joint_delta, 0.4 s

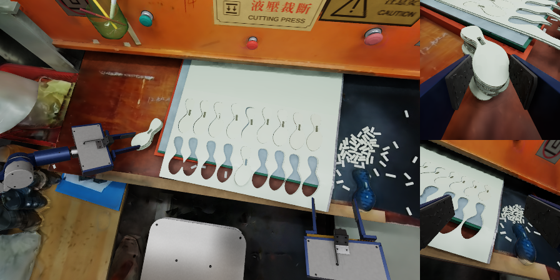R joints -138 68 121 -146 32 33 -15, 393 -403 174, 94 -1 -34, 10 -94 33, 86. L joints -103 -55 131 -98 -66 36 38, 517 215 70, 42 -71 -56, -85 -52 1, 42. Camera 372 -119 776, 25 10 -96, 14 -99 -6

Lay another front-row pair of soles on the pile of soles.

L500499500500500500500515
